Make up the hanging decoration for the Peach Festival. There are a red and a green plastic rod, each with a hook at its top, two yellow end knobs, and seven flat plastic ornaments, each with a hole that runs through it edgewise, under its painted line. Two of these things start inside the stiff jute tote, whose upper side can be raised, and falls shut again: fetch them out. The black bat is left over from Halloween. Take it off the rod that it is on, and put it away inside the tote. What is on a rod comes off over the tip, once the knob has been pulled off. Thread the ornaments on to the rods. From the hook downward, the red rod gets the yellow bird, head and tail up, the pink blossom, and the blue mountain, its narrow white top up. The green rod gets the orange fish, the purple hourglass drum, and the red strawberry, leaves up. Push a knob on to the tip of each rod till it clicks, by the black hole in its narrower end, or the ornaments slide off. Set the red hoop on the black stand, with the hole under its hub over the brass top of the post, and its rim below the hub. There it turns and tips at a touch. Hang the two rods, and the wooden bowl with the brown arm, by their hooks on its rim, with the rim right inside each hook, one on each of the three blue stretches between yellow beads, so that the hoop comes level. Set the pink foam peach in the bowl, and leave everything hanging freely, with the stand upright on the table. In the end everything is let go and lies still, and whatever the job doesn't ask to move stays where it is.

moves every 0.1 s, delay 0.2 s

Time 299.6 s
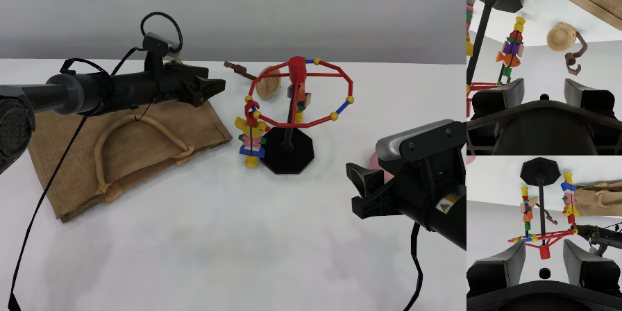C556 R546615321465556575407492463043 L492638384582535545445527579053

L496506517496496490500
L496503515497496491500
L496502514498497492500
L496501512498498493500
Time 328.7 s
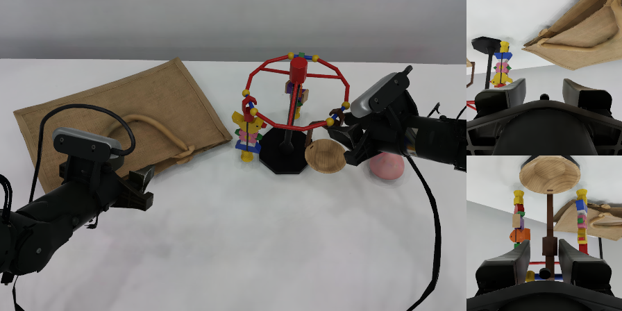C556 R545634352443558559427498432032 L462631333535557574409501542049

R525508487500500501540
R529518492501500501526
R527522495501500500513
R527527496501500501500
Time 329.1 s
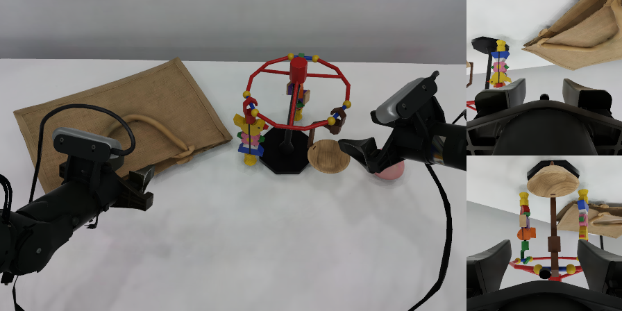C556 R553632348443557560426497433082 L462631333535557574409501542049

R529528497
R529527497501501502500
R529526498
R528526498502502501500
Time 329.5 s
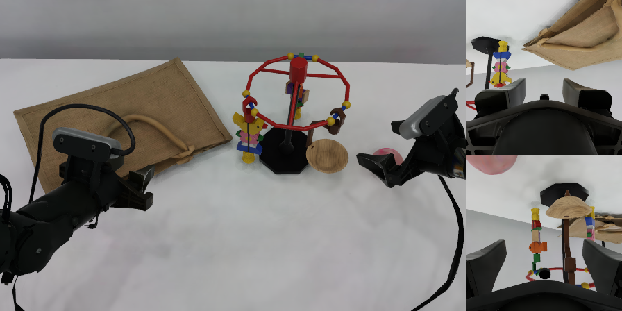C556 R563641347443556560426497433090 L462631333535557574409501542049

R526524499
R518515500
R515511501
R513509502502500501500
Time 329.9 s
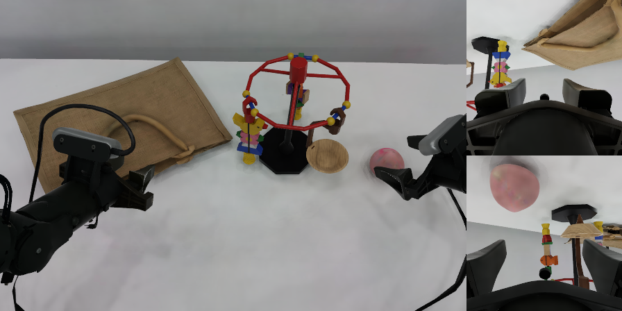C556 R573650346444556561424495435090 L462631333535557574409501542049

R513510501
R511509500
R508507499
R506506499502499500500
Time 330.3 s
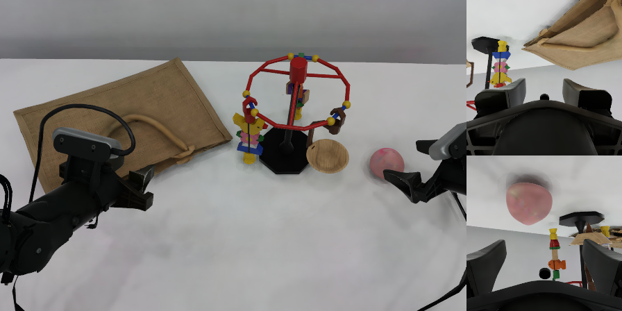C556 R577653346444555563423495436090 L462631333535557574409501542049

R505505499
R505504500
R505504500
R504503500
